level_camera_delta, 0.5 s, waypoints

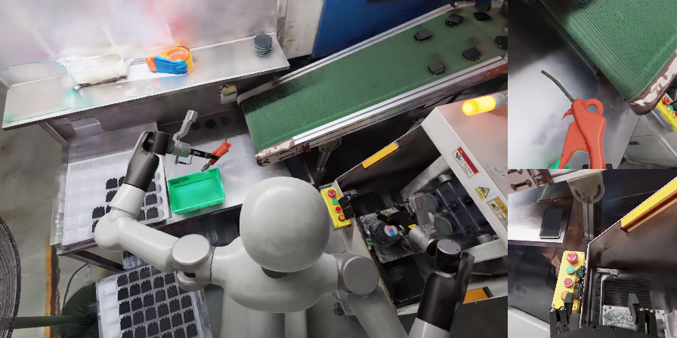R 493 981 344, -25 58 77, 95 -2 32, 69. L -182 1027 603, 67 72 20, 71 -52 -47, 21. Camera 1224, -1 88 47, 100 1 0

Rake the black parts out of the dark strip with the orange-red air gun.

L482484522500483490479
